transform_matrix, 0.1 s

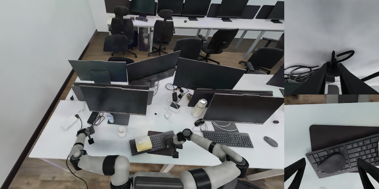R 298 -176 134, -2 1 -100, 1 100 1, 89. L 430 556 26, 43 22 -87, -47 88 -1, 21. Camera -50 76 1176, 64 1 -77, 5 -100 3
right matrix: -1.000 0.012 -0.022 0.298 0.012 1.000 0.009 -0.176 0.022 0.009 -1.000 0.134; gripper: 0.089
left matrix: -0.769 -0.473 0.430 0.430 -0.416 0.881 0.223 0.556 -0.484 -0.007 -0.875 0.026; gripper: 0.021

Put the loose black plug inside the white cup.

right matrix: -1.000 0.014 -0.021 0.298 0.014 1.000 0.008 -0.176 0.021 0.008 -1.000 0.134; gripper: 0.090
left matrix: -0.772 -0.473 0.424 0.431 -0.418 0.881 0.221 0.557 -0.478 -0.007 -0.878 0.020
